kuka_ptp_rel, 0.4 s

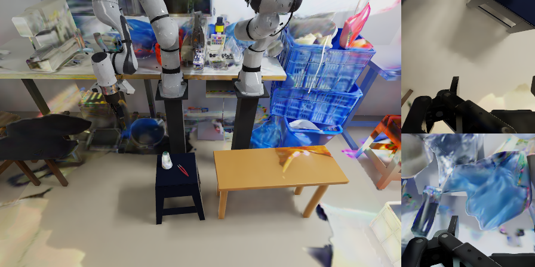R joints -5 -64 -5 -162 -2 126 -11, 343 -303 384, 47 0 -88, -1 100 0, 88. L joints 88 24 45 -146 -46 156 47, -334 524 4, 1 -1 -100, -82 -57 0, 88. Camera -1305 118 750, 74 -3 -67, -4 -100 0

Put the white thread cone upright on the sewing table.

L: PTP_REL {A1 20.66, A2 9.52, A3 -13.42, A4 1.87, A5 -23.21, A6 5.62, A7 18.44}
